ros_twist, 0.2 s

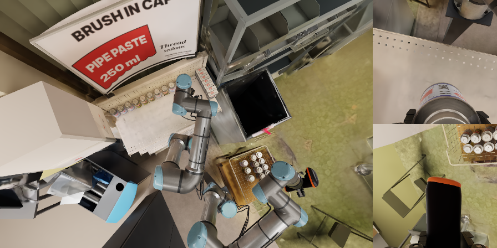R 363 -174 519, 45 -59 -67, 35 81 -48, 40. L 55 548 356, 0 0 -100, -98 -20 0, 65. Camera -73 251 1365, 6 14 -99, 90 -44 -1

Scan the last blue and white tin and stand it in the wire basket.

right_twist: {linear: {x: 0.000, y: 0.000, z: 0.000}, angular: {x: 0.00, y: 0.00, z: 0.00}}
right_gripper: {position: 0.000}
left_twist: {linear: {x: 0.029, y: -0.011, z: 0.021}, angular: {x: 0.00, y: 0.00, z: -0.02}}
left_gripper: {position: 0.025}
